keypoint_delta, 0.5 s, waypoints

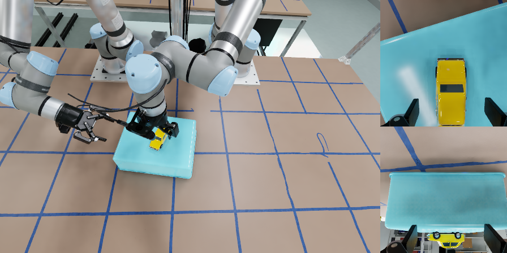R -287 594 311, 83 54 -10, 12 1 99, 88. L -83 555 286, 0 100 1, -92 0 38, 87. Camera 706, 5 87 50, 100 -6 0

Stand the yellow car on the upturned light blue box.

R500500500 L501456499494499502502500498
